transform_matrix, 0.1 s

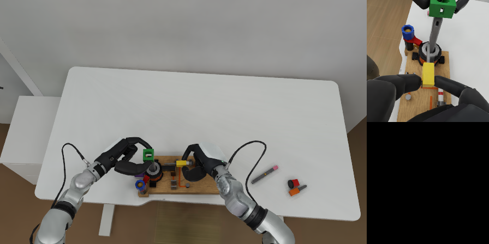R 360 -34 177, 5 70 -71, 99 4 11, 16, tips -11 97 188, -10 127 191, -17 98 120, -37 101 116, -58 103 121. L 374 81 219, 3 -96 -27, 100 4 -4, 37, tips -6 77 200, -5 129 204, 5 92 124, 26 97 121, 46 101 126. Camera -3 -30 1193, 45 0 -89, 0 -100 0
right matrix: -0.100 0.994 0.050 0.360 0.715 0.037 0.699 -0.034 0.692 0.106 -0.714 0.177; gripper: 0.016; thumb: -0.011 0.097 0.188; index: -0.010 0.127 0.191; middle: -0.017 0.098 0.120; ring: -0.037 0.101 0.116; little: -0.058 0.103 0.121
left matrix: -0.048 0.999 0.026 0.374 0.269 0.038 -0.962 0.081 -0.962 -0.039 -0.270 0.219; gripper: 0.037; thumb: -0.006 0.077 0.200; index: -0.005 0.129 0.204; middle: 0.005 0.092 0.124; ring: 0.026 0.097 0.121; little: 0.046 0.101 0.126

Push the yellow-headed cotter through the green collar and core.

right matrix: -0.109 0.992 0.071 0.372 0.701 0.026 0.713 -0.030 0.705 0.127 -0.698 0.190; gripper: 0.000; thumb: -0.011 0.096 0.188
left matrix: -0.046 0.999 0.025 0.374 0.265 0.037 -0.963 0.081 -0.963 -0.037 -0.267 0.220; gripper: 0.000
